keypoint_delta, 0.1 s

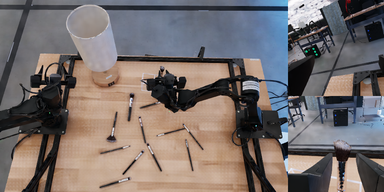R 99 906 547, -12 21 97, 99 7 11, 28. L -393 833 522, -21 1 98, 90 39 19, 80. Camera 1025, 1 91 42, 100 -1 0

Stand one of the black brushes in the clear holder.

R500496497496500500504501501
